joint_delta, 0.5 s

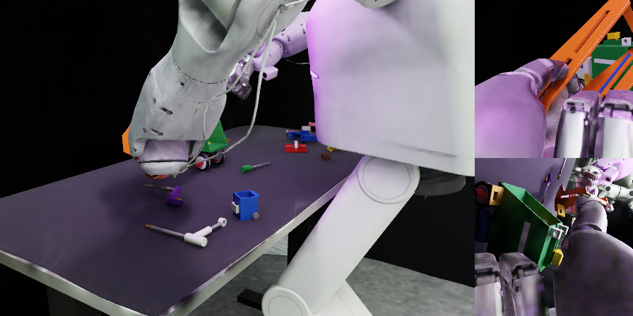R joints 94 -42 -19 70 -45 33 7, 484 -113 182, -49 69 -53, -82 -15 56, 91, tips -52 -43 201, -53 -149 200, -18 -75 99, 1 -78 91, 19 -87 80. L joints 52 -81 1 98 64 25 -26, 410 270 178, 68 -56 47, -4 -67 -74, 2, tips -37 90 190, -37 98 189, -17 75 101, 3 76 93, 21 82 84. Camera -227 922 338, 54 -80 -26, -83 -56 0

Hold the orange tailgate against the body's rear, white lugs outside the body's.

R500500500500500500500503i500500500 L498514500534548480499498i500500500
